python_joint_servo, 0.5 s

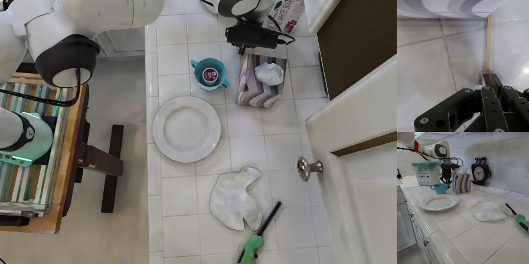R joints 26 56 2 -55 -7 108 -56, 692 326 13, -3 -12 -99, -100 10 2, 8. Camera 574 -157 824, -1 23 -97, 100 6 0
arm.servo_j([0.452, 0.983, 0.031, -0.964, -0.126, 1.891, -0.970])
arm.gripper.move(0.008)

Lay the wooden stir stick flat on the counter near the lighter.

arm.servo_j([0.469, 0.911, 0.032, -1.102, -0.125, 1.962, -0.897])
arm.gripper.move(0.000)
